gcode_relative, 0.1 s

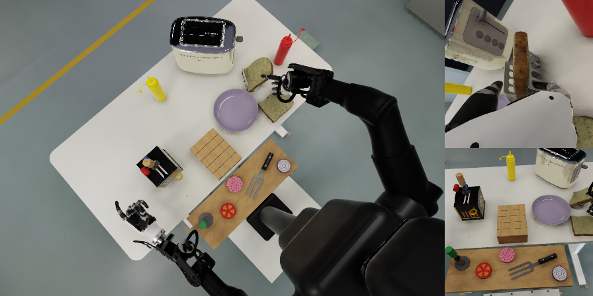R 544 -353 81, 87 8 -49, -35 -61 -72, 45, tips -21 109 187, -21 173 203, -34 117 152, -55 123 145, -76 129 139. L 537 363 173, 66 -32 68, 71 57 -42, 97, tips 17 102 166, 17 227 176, 30 145 130, 52 150 125, 74 154 119. Camera 347 99 953, 13 -12 -98, -71 -71 0

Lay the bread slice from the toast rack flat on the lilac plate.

T1 G91 G1 X2.2 Y0.4 Z-1.4 A0.0 B0.0 C0.0 S42.2
